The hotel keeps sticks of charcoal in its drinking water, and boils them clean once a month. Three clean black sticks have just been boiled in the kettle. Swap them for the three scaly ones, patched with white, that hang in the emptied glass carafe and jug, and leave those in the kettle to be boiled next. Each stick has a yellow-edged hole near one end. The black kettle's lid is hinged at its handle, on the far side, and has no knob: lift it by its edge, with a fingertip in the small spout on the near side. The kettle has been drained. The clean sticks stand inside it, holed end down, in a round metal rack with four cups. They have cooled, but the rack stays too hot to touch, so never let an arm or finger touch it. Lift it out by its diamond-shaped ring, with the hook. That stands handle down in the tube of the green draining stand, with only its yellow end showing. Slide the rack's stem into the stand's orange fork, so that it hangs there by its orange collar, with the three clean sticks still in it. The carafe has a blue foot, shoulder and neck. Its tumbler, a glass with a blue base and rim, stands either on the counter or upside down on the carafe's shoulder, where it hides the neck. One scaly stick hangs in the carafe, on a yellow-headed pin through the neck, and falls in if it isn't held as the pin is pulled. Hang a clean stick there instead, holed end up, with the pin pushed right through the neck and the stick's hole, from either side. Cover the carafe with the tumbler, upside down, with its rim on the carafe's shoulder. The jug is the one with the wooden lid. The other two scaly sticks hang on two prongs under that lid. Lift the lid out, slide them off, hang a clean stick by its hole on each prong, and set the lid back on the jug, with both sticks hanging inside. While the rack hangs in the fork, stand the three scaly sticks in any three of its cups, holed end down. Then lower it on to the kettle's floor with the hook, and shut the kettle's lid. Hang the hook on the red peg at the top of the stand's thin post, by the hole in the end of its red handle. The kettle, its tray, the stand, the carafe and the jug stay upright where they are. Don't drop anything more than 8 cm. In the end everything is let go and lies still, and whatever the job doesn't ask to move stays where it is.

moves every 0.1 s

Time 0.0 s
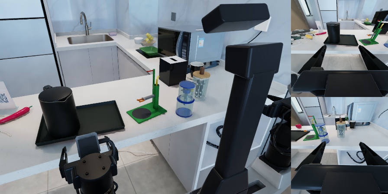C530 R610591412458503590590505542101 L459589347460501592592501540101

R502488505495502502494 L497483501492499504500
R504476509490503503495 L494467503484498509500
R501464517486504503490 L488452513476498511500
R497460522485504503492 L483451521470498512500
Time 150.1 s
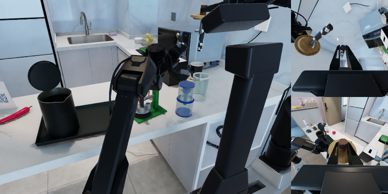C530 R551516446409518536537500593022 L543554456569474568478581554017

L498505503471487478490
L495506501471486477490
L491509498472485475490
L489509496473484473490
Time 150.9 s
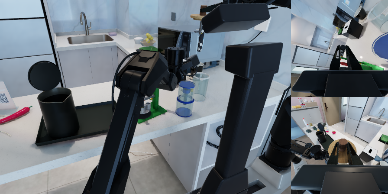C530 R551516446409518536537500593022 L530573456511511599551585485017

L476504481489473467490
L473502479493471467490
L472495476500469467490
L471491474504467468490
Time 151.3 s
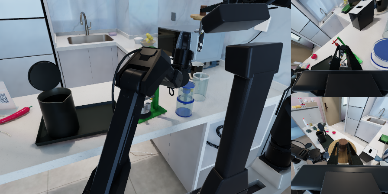C530 R551516446409518536537500593022 L517579448474524594586549511017

L470488472511467468490
L469485472516466470490
L473494478516472478490
L478503486515479485490
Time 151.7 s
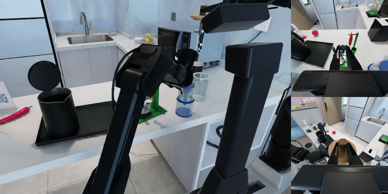C530 R551516446409518536537500593022 L505577439444522580582507556017

L488516497509489492490
L495525505
L496532509
L496536509
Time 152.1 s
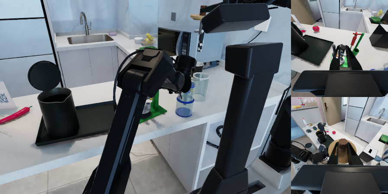C530 R551516446409518536537500593022 L503584440440520577579500562017

L497530508
L498523506
L498513504
L498509502
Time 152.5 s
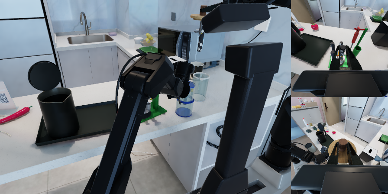C530 R551516446409518536537500593022 L502589441440520577579499562017

L499510502
L499509502
L498509502
L499509502
L499509502
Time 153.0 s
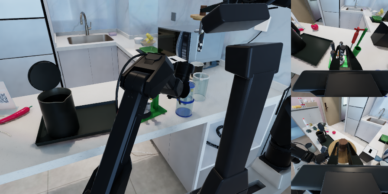C530 R551516446409518536537500593022 L502589441440520577579499562017

L499508502
L499508502
L499503501
L499497501
L499492501
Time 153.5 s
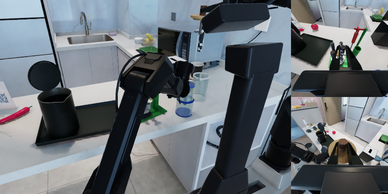C530 R551516446409518536537500593022 L502589441440521577579501561017

L499488500
L500487500
L500486500
L500489500499500496490
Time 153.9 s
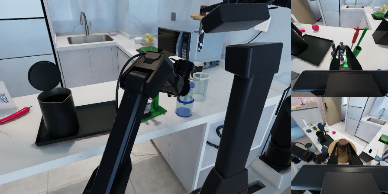C530 R551516446409518536537500593022 L502588441440523576579504561017

L499493500496500493490
L499492500494500492490
L499491500494500492490
L500493501494500493490
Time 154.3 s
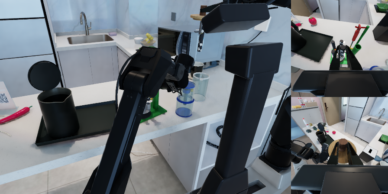C530 R551516446409518536537500593022 L502588441443537574580501561017

L500496501493499493490
L500502501496499496490
L501506502
L501510501
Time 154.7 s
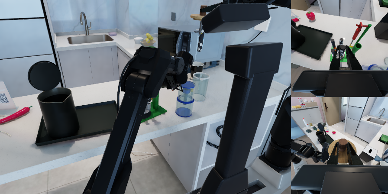C530 R551516446409518536537500593022 L502590441444543571579501561017

L501510500
L501504500
hold
L501496500
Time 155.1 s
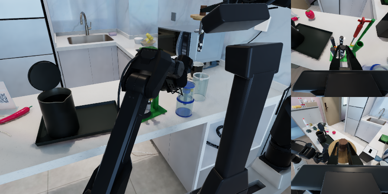C530 R551516446409518536537500593022 L502592441444543571579502561017

L500496501
L500496500
L500496500
L500496500
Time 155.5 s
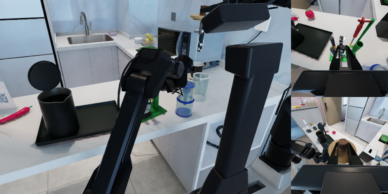C530 R551516446409518536537500593022 L502593441444543571579501561017

L500496500
L500497500
L500498500
L499499502501500501490
L497499505502500501490
L497500505
L495501505502499501490
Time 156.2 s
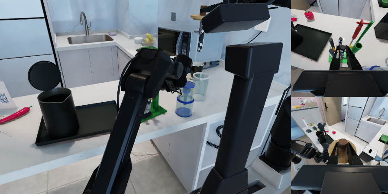C530 R551516446409518536537500593022 L502592443445541572579500561017

L496501506502500502490
L497501504
L497501501
hold
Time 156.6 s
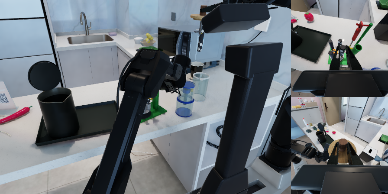C530 R551516446409518536537500593022 L501592444444540573580500561017

L499503500
L499505501
L499507500
L498509500
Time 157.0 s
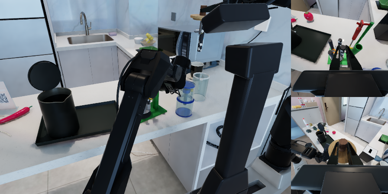C530 R551516446409518536537500593022 L501593444445539573580499561017

L499510500
L500510500
L500509500
L500510500
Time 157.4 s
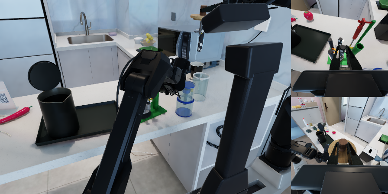C530 R551516446409518536537500593022 L501594444444539574579499561017

L501512500
L501514500
L500515500
L501515500
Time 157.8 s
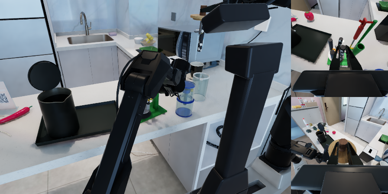C530 R551516446409518536537500593022 L501595444443537573579498562017

L500500500500500500490
L500500500
hold
hold
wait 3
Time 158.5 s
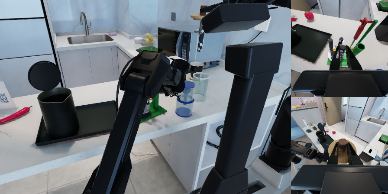C530 R551516446409518536537500593022 L501595444443537573579498562017

L500496500
L501490500
L500486500
L501484500
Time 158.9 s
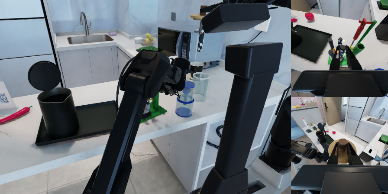C530 R551516446409518536537500593022 L501594444443539573579500561017

L506490496501500501490
L510494493502500502490
L510496494
L506496497
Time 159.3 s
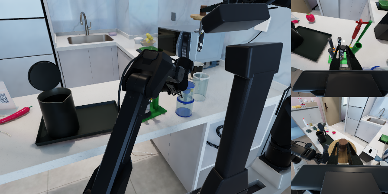C530 R551516446409518536537500593022 L503593443443537573579501561017

L502497498
L501496499
L501496499
L501496499
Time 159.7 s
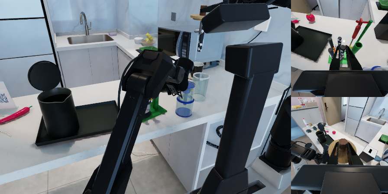C530 R551516446409518536537500593022 L503593443443537573579501561017

L501496499
L501496500
L501497500
L500497500
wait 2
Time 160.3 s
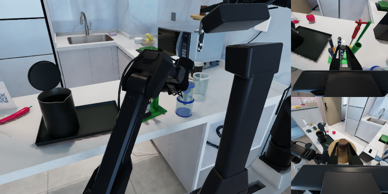C530 R551516446409518536537500593022 L503592442443537573579500561017

hold
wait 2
L497501501
L495501503
L495501503
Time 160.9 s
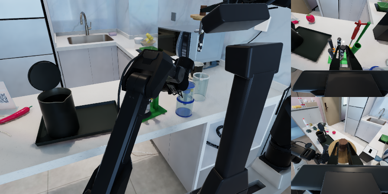C530 R551516446409518536537500593022 L503592443443536574579500561017

L493501503
L493502504
L493502505
L492502505
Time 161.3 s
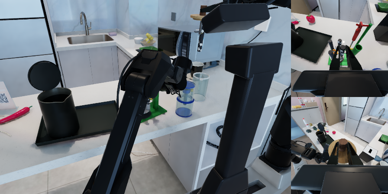C530 R551516446409518536537500593022 L501592444443536574579500561017

L494502503
L496502502
L497505501
L497507501
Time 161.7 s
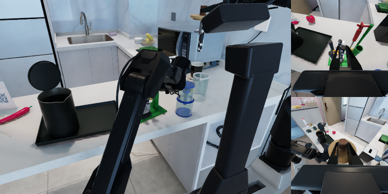C530 R551516446409518536537500593022 L501592444443536574579500561017

L497509501
L498510501
L498511501
L499512501
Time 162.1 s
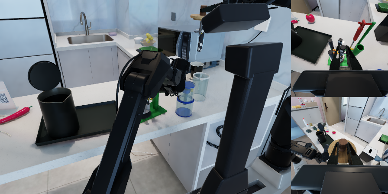C530 R551516446409518536537500593022 L501594444443535574579499561017

L499512501
L499512501
L499513501
L499516501
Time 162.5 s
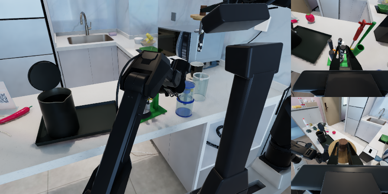C530 R551516446409518536537500593022 L501594444443534574579498562017

L499518501497500500490
L499516501496500501490
L499515501496500501490
L499515501496500501490
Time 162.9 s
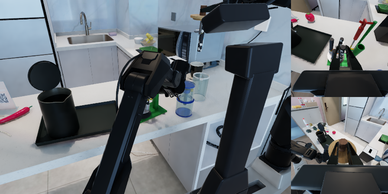C530 R551516446409518536537500593022 L500595444443535574578497562017

L499516501497500501490
L499516501497500501490
L499514502497500501490
L499510501
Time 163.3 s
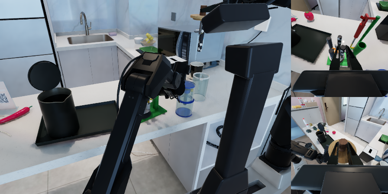C530 R551516446409518536537500593022 L501598444443536574579499562017

L498505501
L498502500
hold
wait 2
L500500501500500500514
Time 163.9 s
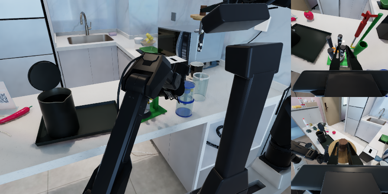C530 R551516446409518536537500593022 L501599444443537573579500562018

L500500500500500500509
L500500500500500500506
hold
hold
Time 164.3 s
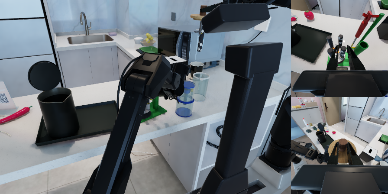C530 R551516446409518536537500593022 L500599445442537573578500562026

hold
L503489499
L503478497
L500471500500507496500
L497468502498514493500
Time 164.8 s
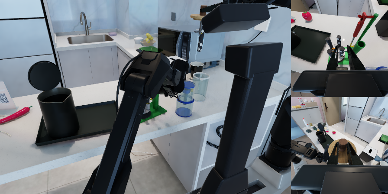C530 R551516446409518536537500593022 L502596445449542575583502555026

L485474504500523491500
L476483506502529490500
L472487496506531494500
L476483489510533497500
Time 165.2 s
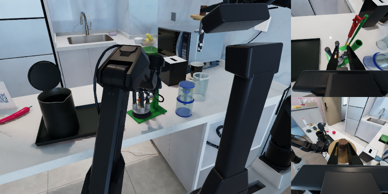C530 R551516446409518536537500593022 L498595447492545589599494512026

L483478478514533500505
L484476471517532502505
L489487466516530502500
L491498465515526503500
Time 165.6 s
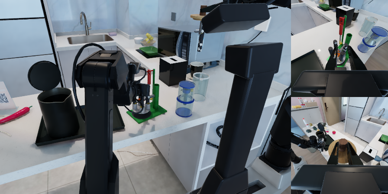C530 R551516446409518536537500593022 L496592437536527589593499462030

L494506479509513502500
L495510494503502500500
L500505500
L500506500
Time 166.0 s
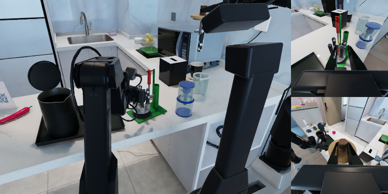C530 R551516446409518536537500593022 L495593434542522588590503456030

L500503500
hold
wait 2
L503504506500500499500
L505507511500500498500
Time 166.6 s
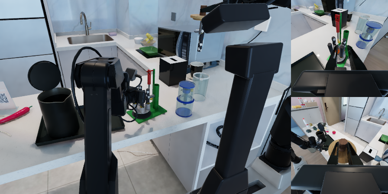C530 R551516446409518536537500593022 L495595434542522588590502456030

L506514511
L506517509500501499500
L505516505
L503513502
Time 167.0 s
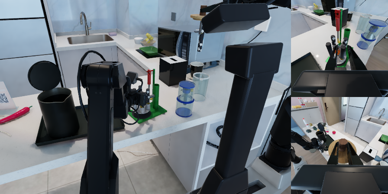C530 R551516446409518536537500593022 L496599438543520588590501456030

L503507501
L502503500
L502501500499500499470
L502500499499500499470
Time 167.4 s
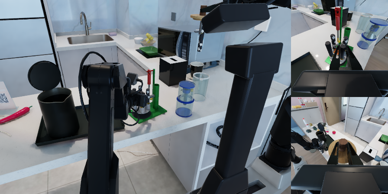C530 R551516446409518536537500593022 L496600438543521588590500456017

L502499500500500500484
L502499500500500500484
L502499499500500500484
L502500499
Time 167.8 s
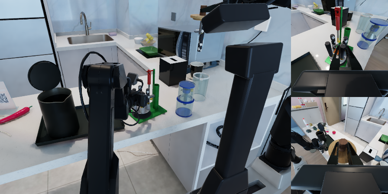C530 R551516446409518536537500593022 L496600438543521588590500456017

hold
hold
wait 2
L499498501
L498498502
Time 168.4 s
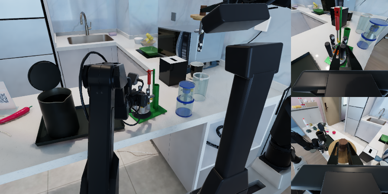C530 R551516446409518536537500593022 L497600438543521588590500456017

L498495502
L498492501
L498491500
L498491500
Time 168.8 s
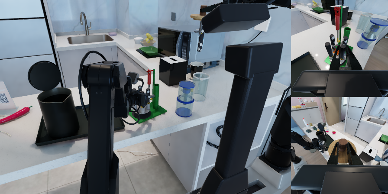C530 R551516446409518536537500593022 L497600438543523587590499456017

L498488500
L498486500
L498484500
L498482501503500500490
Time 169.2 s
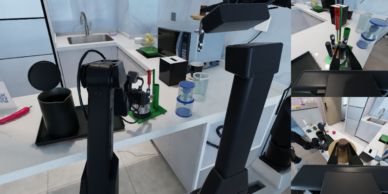C530 R551516446409518536537500593022 L497599438543524587590499456017

L498481501504500500490
L498482501504500500490
L498482501
L498482501
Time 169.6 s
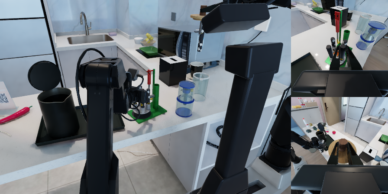C530 R551516446409518536537500593022 L497596438543524587590499456017

L498481500
L498484500
L498487500
L498489500
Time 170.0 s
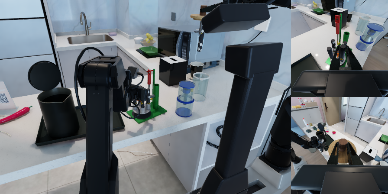C530 R551516446409518536537500593022 L497594438543523587590499456017

L498490500
L498491500
L498491500
L498493500
L498495501
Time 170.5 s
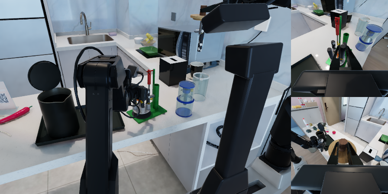C530 R551516446409518536537500593022 L497593438543522587590499456017

L498497501
L498499501
hold
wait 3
L501493494
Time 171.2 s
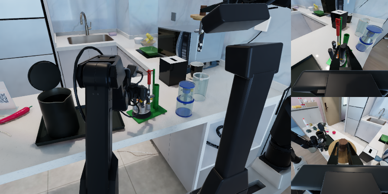C530 R551516446409518536537500593022 L496592438543521588590500456017

L503485488
L508475478505506512490
L513469470511513523490
L518467476520519531490
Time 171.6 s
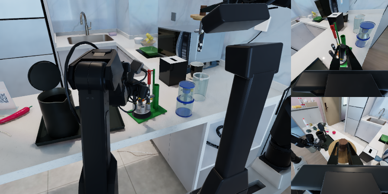C530 R551516446409518536537500593022 L499584431548523585581527447017

L520469486528523536490
L522476499531522535490
L523477508533521533490
L526477515536520530490
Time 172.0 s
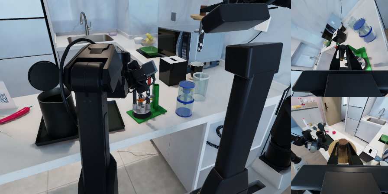C530 R551516446409518536537500593022 L506572429562514577540579454017

L527479520537519528490
L529485523538517526490
L529485524540516523490
L530489523541514520490
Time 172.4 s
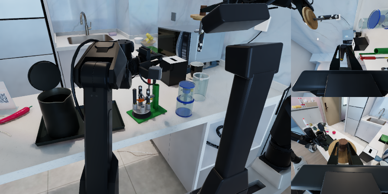C530 R551516446409518536537500593022 L517556435579495561493598517017

L530492523541513518490
L531498520540512517490
L530501518540511514490
L529506513539511512490
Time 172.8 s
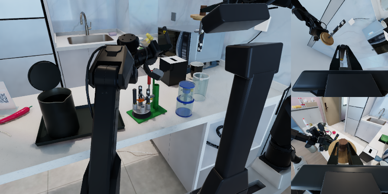C530 R551516446409518536537500593022 L527548439590481539480563575017

L529511511538510511490
L527517507535510509490
L526521503533510508490
L529522504525508506490
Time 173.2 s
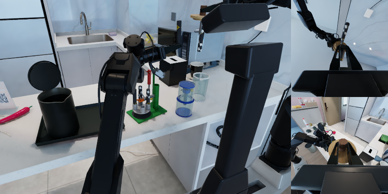C530 R551516446409518536537500593022 L536547439596478516486511598017

L534520505516506504490
L527517504506504503490
L518515504499503501490
L511513505497501500490
